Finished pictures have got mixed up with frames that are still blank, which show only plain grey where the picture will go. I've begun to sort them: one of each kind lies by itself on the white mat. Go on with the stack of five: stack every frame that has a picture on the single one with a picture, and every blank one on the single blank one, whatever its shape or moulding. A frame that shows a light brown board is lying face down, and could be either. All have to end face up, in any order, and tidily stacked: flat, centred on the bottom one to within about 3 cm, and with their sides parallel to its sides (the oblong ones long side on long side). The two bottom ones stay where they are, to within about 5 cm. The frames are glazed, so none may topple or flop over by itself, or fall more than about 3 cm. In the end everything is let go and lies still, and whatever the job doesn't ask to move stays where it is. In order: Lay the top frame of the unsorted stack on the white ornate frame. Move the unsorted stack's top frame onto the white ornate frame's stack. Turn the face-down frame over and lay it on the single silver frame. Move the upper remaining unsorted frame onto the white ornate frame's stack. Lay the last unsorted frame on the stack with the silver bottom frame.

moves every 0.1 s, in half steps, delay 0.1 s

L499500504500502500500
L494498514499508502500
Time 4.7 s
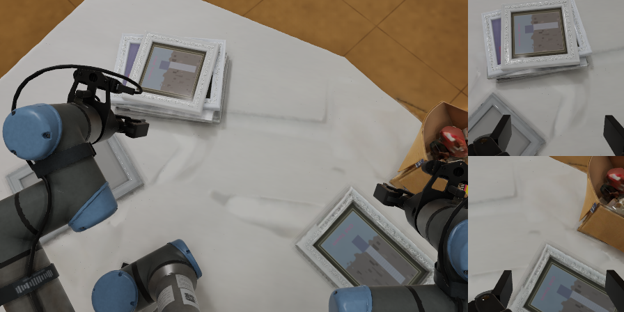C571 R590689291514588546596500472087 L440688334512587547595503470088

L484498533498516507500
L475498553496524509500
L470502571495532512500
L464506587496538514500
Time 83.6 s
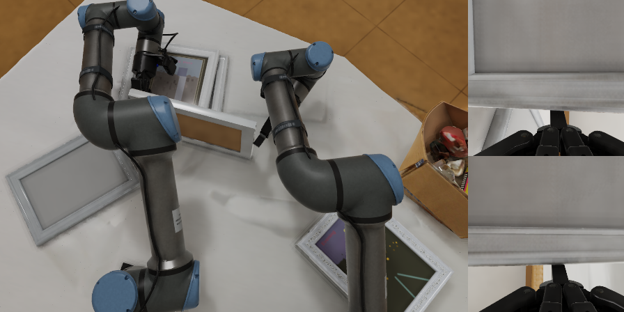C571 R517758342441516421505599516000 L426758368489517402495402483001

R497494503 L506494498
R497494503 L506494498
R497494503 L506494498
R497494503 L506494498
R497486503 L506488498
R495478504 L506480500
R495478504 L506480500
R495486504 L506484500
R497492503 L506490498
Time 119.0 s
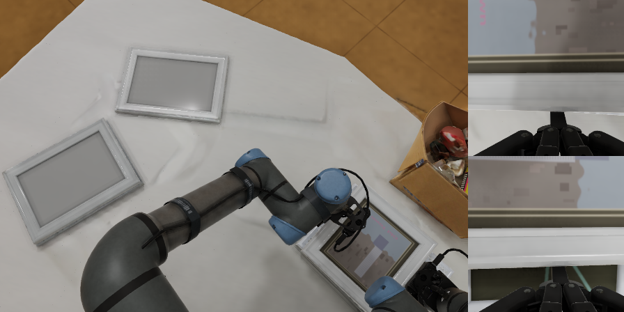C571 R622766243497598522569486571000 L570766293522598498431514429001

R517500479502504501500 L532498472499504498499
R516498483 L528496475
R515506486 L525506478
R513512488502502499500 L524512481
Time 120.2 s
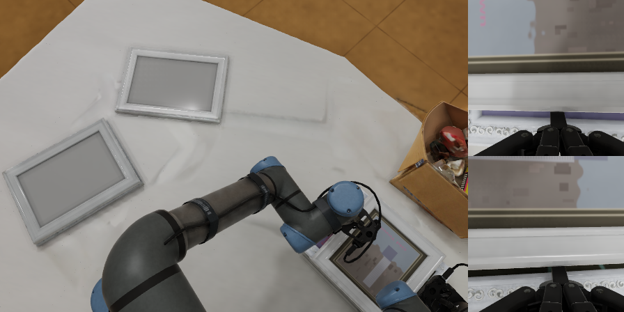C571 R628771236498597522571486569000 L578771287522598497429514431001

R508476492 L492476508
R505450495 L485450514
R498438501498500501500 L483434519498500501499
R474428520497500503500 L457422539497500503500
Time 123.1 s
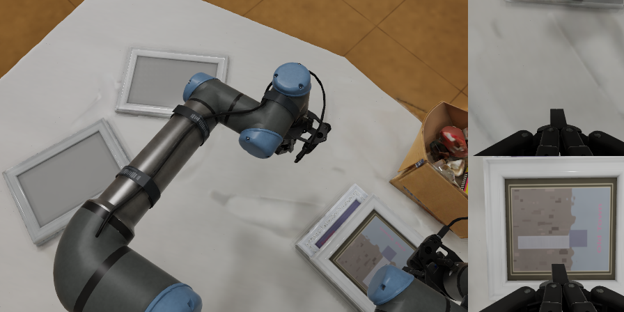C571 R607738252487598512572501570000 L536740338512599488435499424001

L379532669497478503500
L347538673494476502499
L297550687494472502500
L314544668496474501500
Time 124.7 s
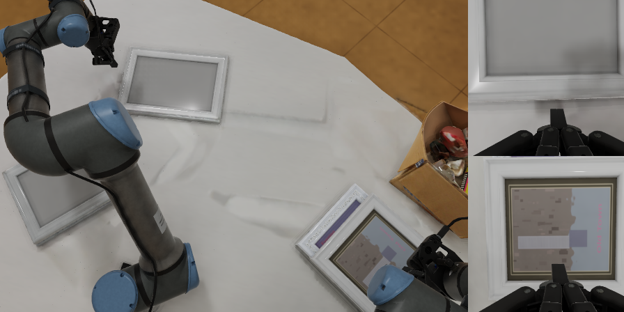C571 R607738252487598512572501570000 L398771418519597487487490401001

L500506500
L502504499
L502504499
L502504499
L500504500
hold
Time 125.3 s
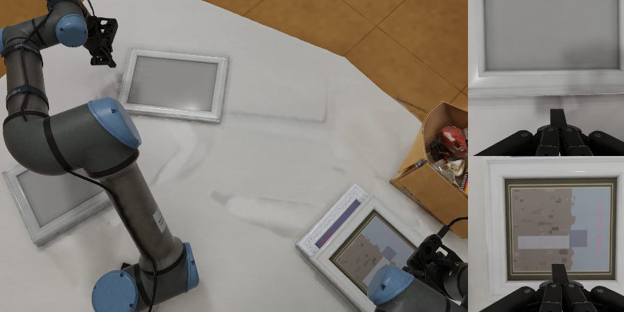C571 R607738252487598512572501570000 L398772418519597487487489401001

hold
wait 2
R500498508
R505488532500496500500
R509474568500492500500
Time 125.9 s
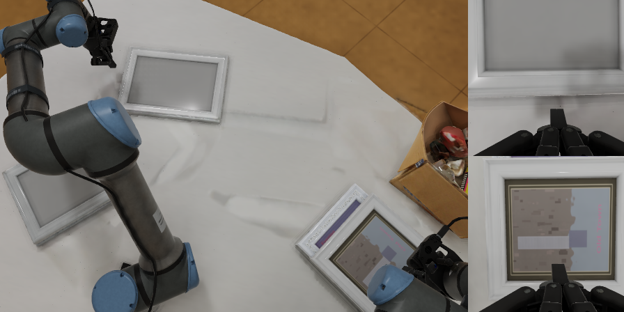C571 R607737254487598512571501570000 L398772418519597487487489401001

R510460609501488502500
R506454648501484502500
R497452683499482502500
R483458714499478502500
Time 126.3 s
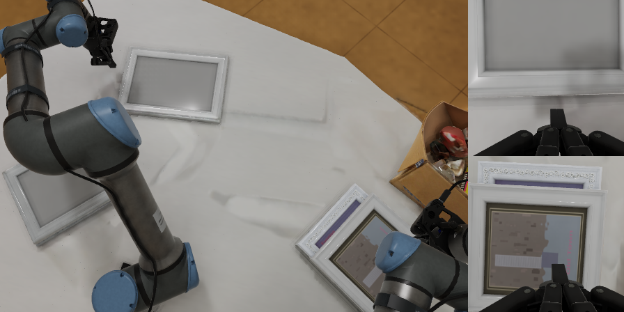C571 R608729278485598511565501576000 L398772419519597487487489401001

R459468742497476503500
R434484761497474505500
R402504776497474505500
R371526781497472505500
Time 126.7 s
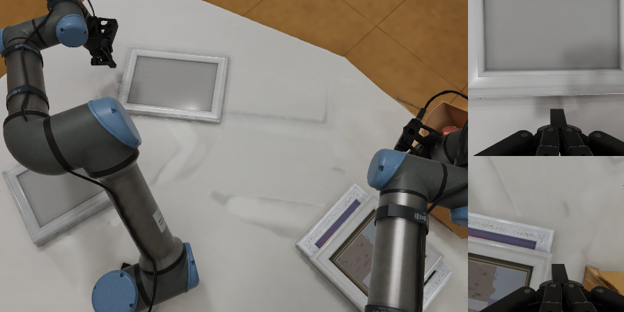C571 R600725318482598507554503584000 L398772418519597487487489401001

R406526678499482502500
R386540671498482501500
R351558681496480501500
R366550662496482501500
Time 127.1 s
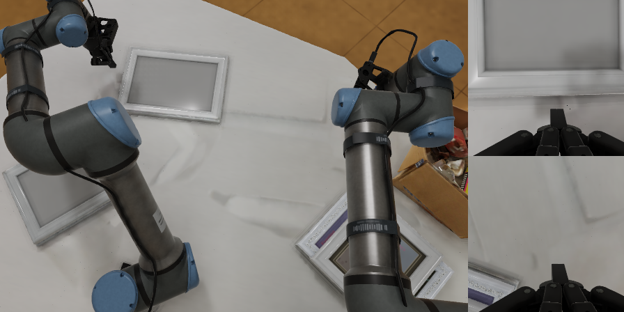C571 R579730356480598504542505591000 L398772418519597487487489401001

R356564640497482503500
R328584637497480503500
R345574622499482502500
R346578597498484501500
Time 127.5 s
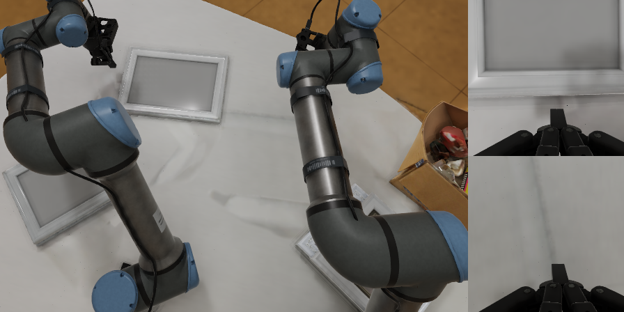C571 R549743384478598499530508595000 L398772418519597487487489401001

R331588586498484501500
R275618602496480501500
R301612570496482501500
R336596546496486501500
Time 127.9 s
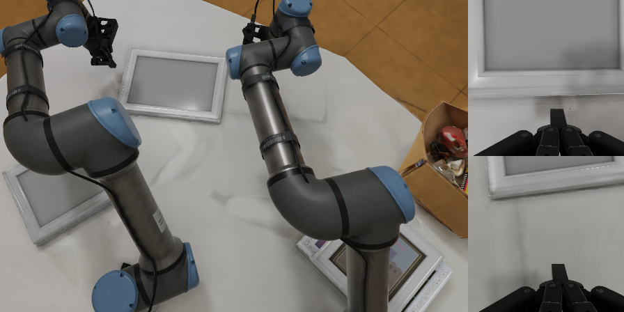C571 R512762402478597495518510598000 L398772418519597487487489401001

R376576526498488501500
R427548512498494501500
R468524505
R492508502
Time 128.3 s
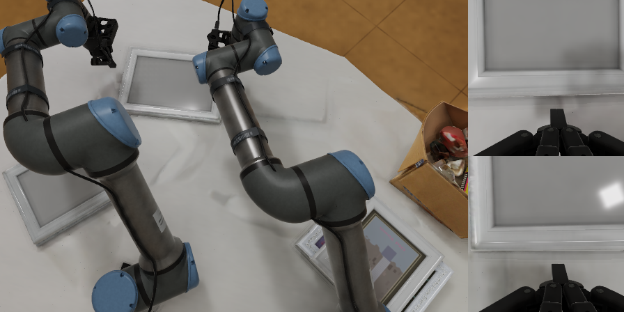C571 R496771406478597492513511599000 L398772418519597487487489401001

hold
hold
hold
hold
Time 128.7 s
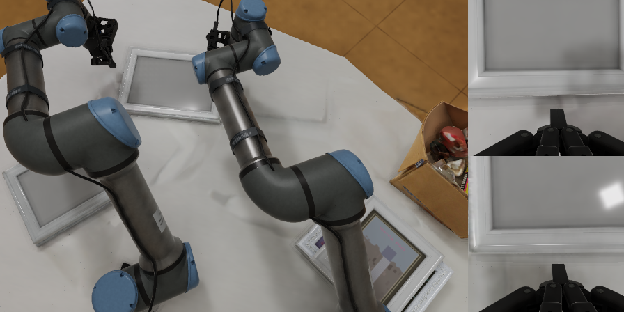C571 R496772406478597492513511599000 L398772418519597487487489401001

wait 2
R502512499499498498500 L499512496
R504524499 L498524494501500502499
R506532498499498496500 L498534492
R506534498 L498534494501498504499
R508534498499498496500 L498532494
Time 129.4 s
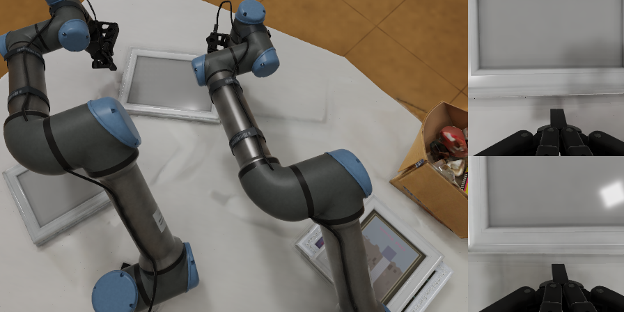C571 R496776406479597492512511599000 L397776418518597487488490401001

R505534496 L498534494
R507534496501498496500 L498532494499500502500
R505532496 L498532494
R504526499 L499524496
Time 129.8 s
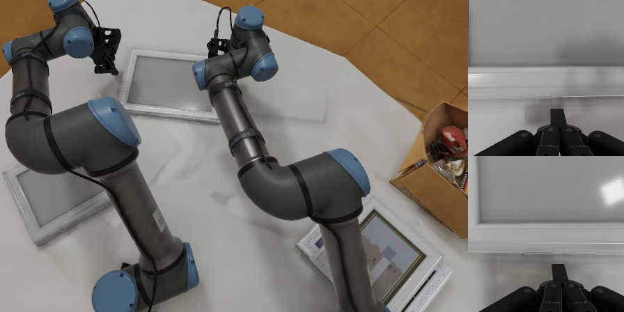C571 R497781405481598492511511599000 L396782417517598487489489401001

R500520500 L503520497
R500518500 L504518499
R499518498 L506518498
R499518498 L506518500
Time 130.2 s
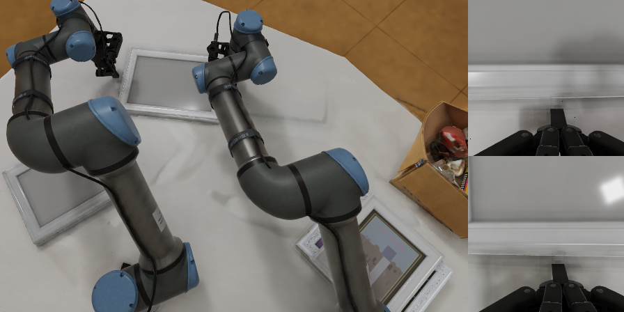C571 R497785405481598492511510599000 L396786416517598487489489401001

R498520499 L506518498
R498518499 L504518499
R498518499 L504516499
R496510499 L510510499
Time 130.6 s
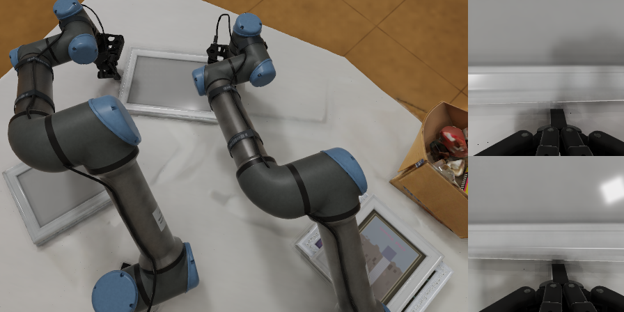C571 R496788405481598492511510599000 L397788416516598487489489401001

R490506501 L514506498
R490500501 L514502498
R492498500 L511498501
R495498497 L511498501
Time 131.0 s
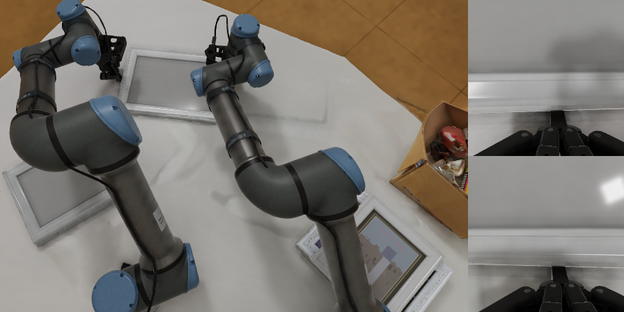C571 R495789406481598492511510599000 L398790416517598487489489401001

R493498498501498502500 L511498501
R489498499 L513498501
R489488499 L512490499
R489478499 L512482499
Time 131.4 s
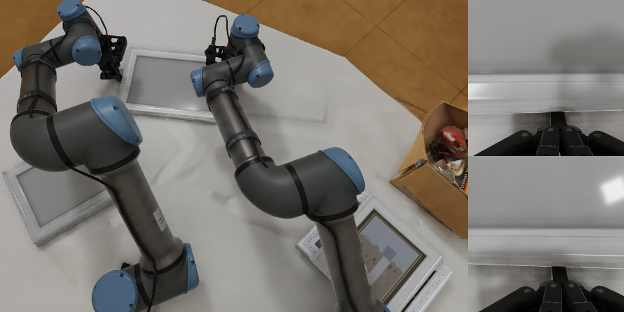C571 R495789405482598492511510599000 L398790416516598487489489401001

R489470499 L513474501
R490464501 L511472503
R490474501 L511478503
R490484501 L513488501
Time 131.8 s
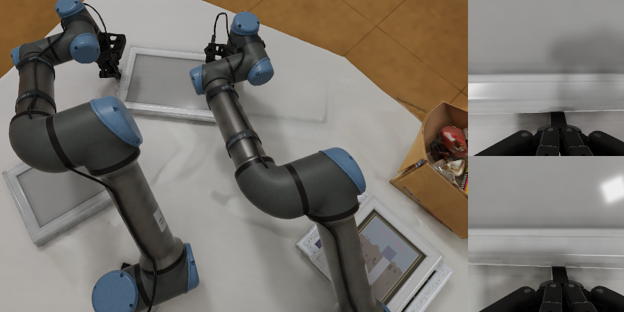C571 R495786405482598492511511599000 L398786416516598487489489401001

R490490501 L513494501
R490490501 L513494501
R490490501 L513496501
R490490501 L513496501
R490492501 L513496501
R490492501 L513496501
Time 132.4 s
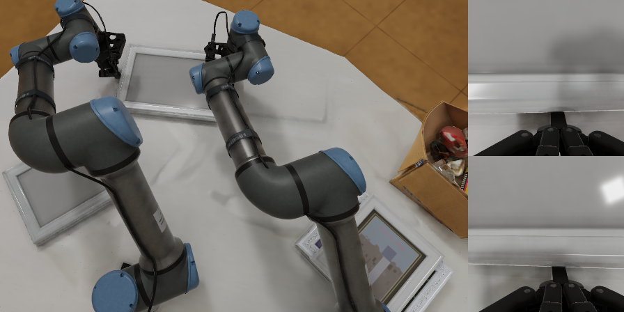C571 R495785405482598492511510599000 L398786416516598487489489401001

R490492501 L513496501
R486468494 L507472494
R480446487 L501448489
R477436484 L498438484
R475446484 L496448485
R475460484501496502500 L494462479501498498500
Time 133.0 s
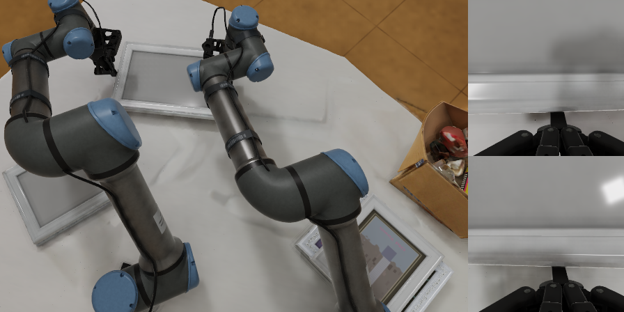C571 R494778404482598492511510599000 L397778414516598487489489401001

R473466485 L492470473501496498500
R471476485501494502500 L492480471501494498500
R473482487501494502500 L492486473
R473486487501492502500 L492490473499494498500
